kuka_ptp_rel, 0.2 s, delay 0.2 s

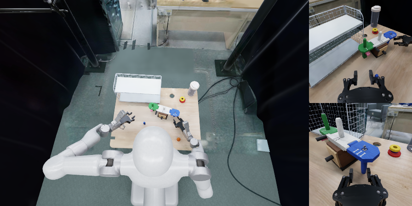R joints -21 18 -6 -79 11 -20 25, 387 -180 64, 84 48 -25, 50 -86 1, 36. L joints 8 81 37 -115 -54 -7 -7, 366 194 215, 62 -63 -47, -71 -71 0, 31. Camera -17 -4 1415, 38 2 -92, 3 -100 -1

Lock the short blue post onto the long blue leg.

R: PTP_REL {A1 4.98, A2 2.57, A3 -5.60, A4 -3.55, A5 -3.06, A6 7.58, A7 6.28}
R: GRIP(36.3)
L: PTP_REL {A1 0.02, A2 0.02, A3 -0.01, A4 -0.05, A5 0.01, A6 0.01, A7 0.04}
L: GRIP(31.7)
